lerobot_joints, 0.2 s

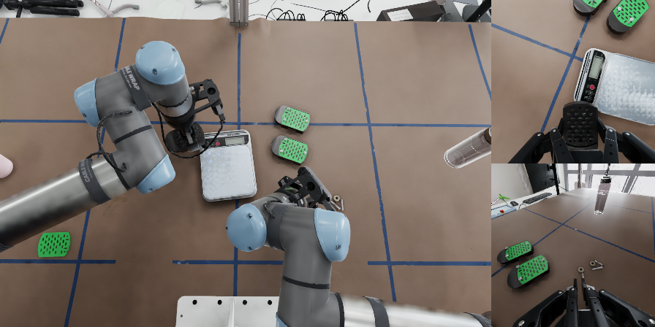R joints 14 -53 99 -124 70 139, 368 -194 55, 38 -54 -75, -82 -57 0, 13. L joints -38 -136 -79 -95 -115 6, 528 126 60, 0 0 -100, -92 -38 0, 66. Camera 192 -21 786, 33 -1 -94, 0 -100 1
{"right_j1.pos": 13.8, "right_j2.pos": -52.6, "right_j3.pos": 99.1, "right_j4.pos": -123.8, "right_j5.pos": 70.1, "right_j6.pos": 139.5, "right_grip.pos": 14, "left_j1.pos": -38.1, "left_j2.pos": -135.6, "left_j3.pos": -79.2, "left_j4.pos": -95.1, "left_j5.pos": -114.5, "left_j6.pos": 5.8, "left_grip.pos": 75}

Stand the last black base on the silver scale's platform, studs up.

{"right_j1.pos": 9.3, "right_j2.pos": -54.3, "right_j3.pos": 101.1, "right_j4.pos": -126.7, "right_j5.pos": 63.6, "right_j6.pos": 139.6, "right_grip.pos": 15, "left_j1.pos": -30.9, "left_j2.pos": -140.7, "left_j3.pos": -80.6, "left_j4.pos": -91.3, "left_j5.pos": -109.6, "left_j6.pos": 31.1, "left_grip.pos": 58}
